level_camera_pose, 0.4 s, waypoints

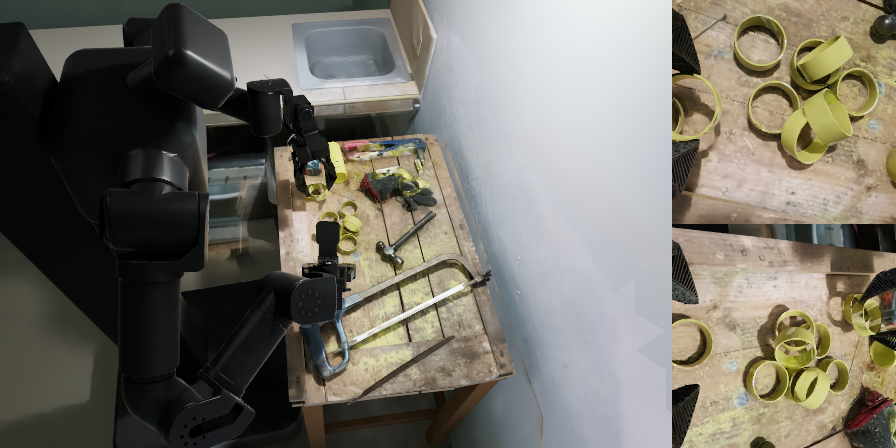R -14 1001 578, 0 77 64, 100 0 0, 63. L -46 1029 834, 16 95 -28, -93 4 -37, 51. Camera 1086, 0 82 58, 100 0 0
R497750394500577564600500500063 L488757459516595472407504463051

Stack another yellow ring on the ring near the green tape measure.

L485759462506599484408500462041
